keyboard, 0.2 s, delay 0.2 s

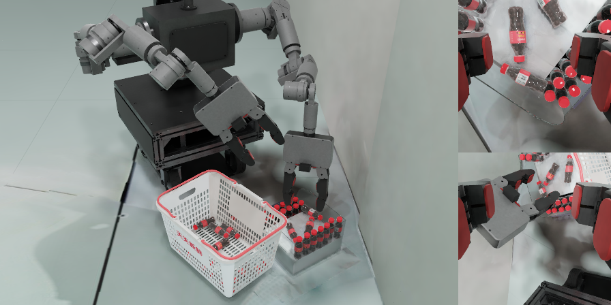R 120 912 1354, 57 81 15, -79 59 -16, 106. L 291 1212 1426, 0 99 -16, -91 7 41, 106. Camera 1317, 0 56 83, 100 0 0

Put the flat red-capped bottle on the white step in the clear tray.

R> x1 L> d3 r3 s2
